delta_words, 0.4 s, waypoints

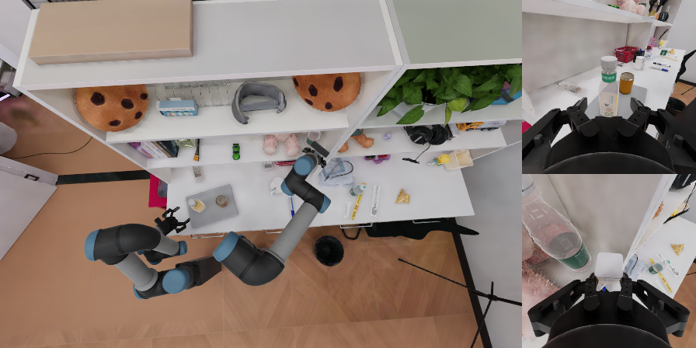R 294 1158 434, 41 79 46, 74 0 -67, 41. L -448 1394 161, 64 40 66, 72 0 -70, 85. Camera 1553, 0 96 28, 100 0 0

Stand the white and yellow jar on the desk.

R left 29 down 11 near 63 cw 7 close 40 L open 1
